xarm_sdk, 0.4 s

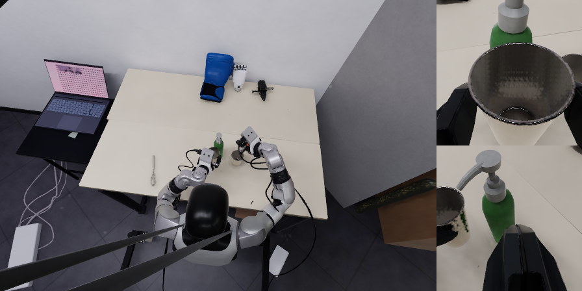R 377 -78 218, 47 70 -54, 81 -58 -5, 0. L 335 24 152, 87 -27 -42, -27 -96 6, 58. Camera -96 -24 1053, 47 3 -88, 11 -99 2
right.set_servo_cartesian([376.8, -78.1, 217.7, -174.9, -57.3, 49.9])
right.set_gripper_position(0)
left.set_servo_cartesian([335.4, 24.4, 151.6, 172.1, -64.9, -8.7])
left.set_gripper_position(598)

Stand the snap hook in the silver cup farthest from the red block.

right.set_servo_cartesian([362.7, -125.8, 167.0, -171.7, -45.5, 42.5])
left.set_servo_cartesian([338.3, 46.7, 140.4, 173.4, -66.5, -6.2])
left.set_gripper_position(179)
